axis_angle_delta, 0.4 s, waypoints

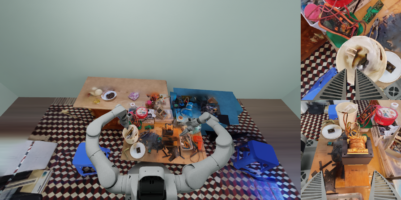R 500 -321 298, 4 57 -82, 100 -9 -1, 119. L 543 251 261, 8 1 -100, -64 -76 -6, 19. Camera -69 18 1460, 65 -2 -76, -1 -100 2

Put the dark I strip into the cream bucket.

right position: 0.0 0.0 0.0; gripper: 12.0
left position: 0.4 -0.5 0.6; rotation: -0.52 -0.81 -0.27 0.9; gripper: 2.0
